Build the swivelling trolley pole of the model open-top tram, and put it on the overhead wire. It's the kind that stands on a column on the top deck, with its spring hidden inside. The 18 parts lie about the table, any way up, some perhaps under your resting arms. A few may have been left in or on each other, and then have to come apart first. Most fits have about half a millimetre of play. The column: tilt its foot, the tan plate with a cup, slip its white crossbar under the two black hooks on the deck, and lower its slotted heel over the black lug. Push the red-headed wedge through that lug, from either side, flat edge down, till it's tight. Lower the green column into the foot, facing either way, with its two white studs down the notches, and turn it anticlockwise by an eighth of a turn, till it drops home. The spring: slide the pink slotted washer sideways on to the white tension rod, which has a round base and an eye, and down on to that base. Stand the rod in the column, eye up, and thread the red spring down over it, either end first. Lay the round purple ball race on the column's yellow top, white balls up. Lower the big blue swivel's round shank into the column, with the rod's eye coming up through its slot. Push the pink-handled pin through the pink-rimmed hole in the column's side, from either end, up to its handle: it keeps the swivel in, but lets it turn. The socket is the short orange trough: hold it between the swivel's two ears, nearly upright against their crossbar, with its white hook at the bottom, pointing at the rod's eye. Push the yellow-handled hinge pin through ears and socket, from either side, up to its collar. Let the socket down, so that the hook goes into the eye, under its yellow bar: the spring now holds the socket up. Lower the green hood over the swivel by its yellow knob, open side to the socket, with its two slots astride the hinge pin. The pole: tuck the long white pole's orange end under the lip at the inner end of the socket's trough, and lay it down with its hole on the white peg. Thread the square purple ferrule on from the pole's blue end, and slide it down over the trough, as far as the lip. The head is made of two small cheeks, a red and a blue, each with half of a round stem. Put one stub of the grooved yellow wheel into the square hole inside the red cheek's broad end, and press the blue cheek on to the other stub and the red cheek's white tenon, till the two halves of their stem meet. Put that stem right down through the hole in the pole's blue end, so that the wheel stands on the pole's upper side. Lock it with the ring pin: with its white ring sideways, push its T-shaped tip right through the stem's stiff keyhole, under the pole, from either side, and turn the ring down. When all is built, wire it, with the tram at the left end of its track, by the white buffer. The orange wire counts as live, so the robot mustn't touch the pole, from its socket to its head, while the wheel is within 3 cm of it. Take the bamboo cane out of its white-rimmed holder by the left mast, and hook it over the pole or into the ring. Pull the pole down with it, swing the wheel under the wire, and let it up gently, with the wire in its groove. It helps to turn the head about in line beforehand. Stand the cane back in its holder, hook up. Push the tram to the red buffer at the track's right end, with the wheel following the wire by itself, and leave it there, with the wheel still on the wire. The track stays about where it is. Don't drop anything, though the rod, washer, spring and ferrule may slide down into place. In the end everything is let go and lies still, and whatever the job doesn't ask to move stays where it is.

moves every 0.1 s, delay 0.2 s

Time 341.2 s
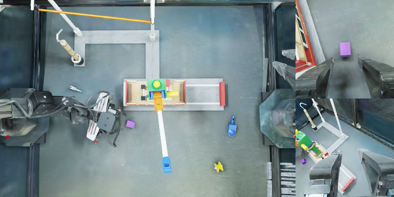C585 R566629284430544556567515573026 L473707247568571479470500404038

hold
hold
hold
hold
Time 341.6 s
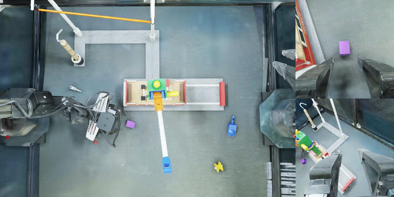C585 R566629284430544556567515573026 L473708247567571479470500405038

L504504499
L508509499500501500500
L510512498
L513509498
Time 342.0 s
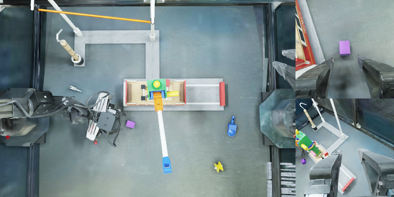C585 R566629284430545556567515573026 L473709247567571479471499404038

L511505498501501499500
L510504497
L510503497
L509503497
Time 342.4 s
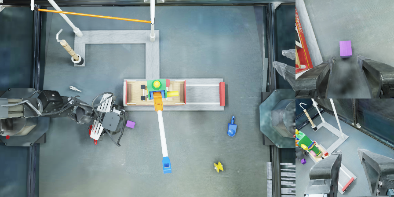C585 R566629284430545556567515573026 L475713247566572479470499405038

L510502497
L510502497
L509502496
L508501497
